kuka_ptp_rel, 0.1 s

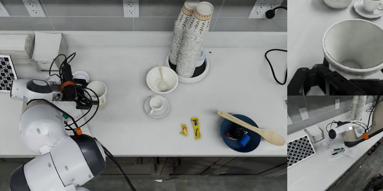R joints 28 36 3 -95 -58 100 -47, 632 135 83, 23 -80 -55, -96 -28 1, 80. Camera 122 -73 1075, 46 -1 -89, 0 -100 1

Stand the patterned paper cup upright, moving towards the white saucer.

PTP_REL {A1 0.11, A2 0.28, A3 -0.07, A4 0.01, A5 -0.17, A6 0.04, A7 0.28}
GRIP(80.6)
